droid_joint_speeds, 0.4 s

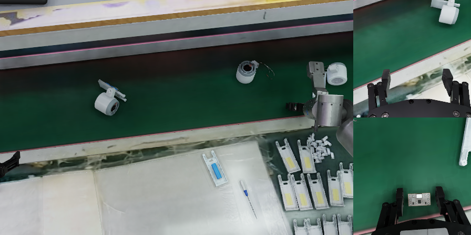R joints 73 55 -90 -71 115 36 -33, 577 -412 16, 49 -11 -86, -21 -98 0, 42. L joints -1 52 -29 -103 -17 58 -59, 468 421 228, 75 -33 -57, -41 -91 -1, 70. Camera 125 50 1036, 42 -6 -91, -15 -99 0

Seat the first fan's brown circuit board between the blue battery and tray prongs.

[0.00, -0.01, 0.00, 0.01, 0.00, 0.01, 0.01, 0.67, 0.00, 0.00, 0.00, 0.00, 0.00, 0.00, 0.00, 0.00]
